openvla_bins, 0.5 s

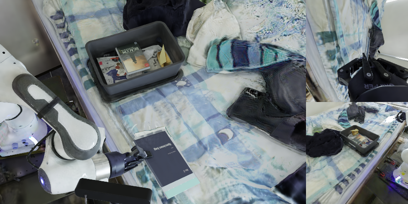R -19 176 1021, 75 -8 65, 46 -64 -62, 7. Camera 1173, 0 -49 -87

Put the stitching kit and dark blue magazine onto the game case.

128 128 128 128 128 128 1
